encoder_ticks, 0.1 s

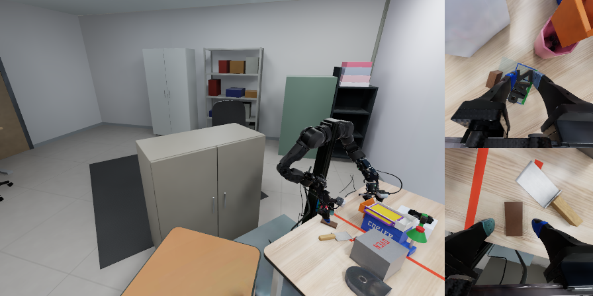R joints -14 37 -45 105 26 -29 -39, 165 -107 43, 41 13 -90, 30 -96 0, 69. L joints -4 -47 36 74 -34 -18 22, 259 214 20, 41 -29 -86, -58 -81 -1, 29. Camera 590 -1112 843, -76 52 -39, 56 83 0
1883,2472,1541,3247,2347,1714,1599,69,2003,1517,2457,2886,1657,1848,2301,29

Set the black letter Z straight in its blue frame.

1883,2472,1541,3247,2347,1714,1599,70,2012,1497,2449,2927,1638,1855,2325,23
